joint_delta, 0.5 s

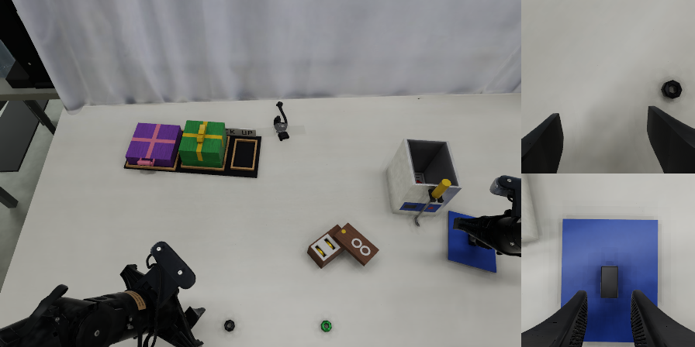R joints -16 101 -49 1 22 -1, 349 -391 60, 35 -9 -93, -25 -97 0, 29. L joints -30 78 -22 -26 13 34, 207 148 73, 35 -30 -88, -65 -76 0, 55. Camera 75 18 655, 56 3 -83, 5 -100 0

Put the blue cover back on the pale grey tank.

R502573496487425520501 L500500500500500500501
